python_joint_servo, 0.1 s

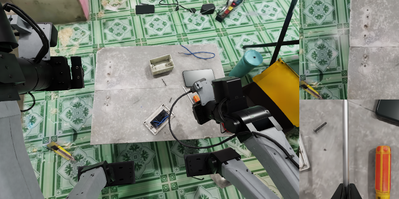R joints 10 54 37 -48 -6 -9, 213 -148 93, 40 18 -90, 37 -93 -2, 6. L joints 12 77 98 -83 6 12, 277 249 297, 46 0 -89, -2 -100 -1, 98. Camera 79 64 668, 29 -7 -95, -10 -99 4
right.servo_j([0.180, 0.948, 0.643, -0.832, -0.102, -0.166])
right.gripper.move(0.006)
left.servo_j([0.218, 1.346, 1.702, -1.453, 0.097, 0.215])
left.gripper.move(0.098)

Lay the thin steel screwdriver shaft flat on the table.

right.servo_j([0.216, 0.962, 0.513, -0.708, -0.057, -0.098])
right.gripper.move(0.000)
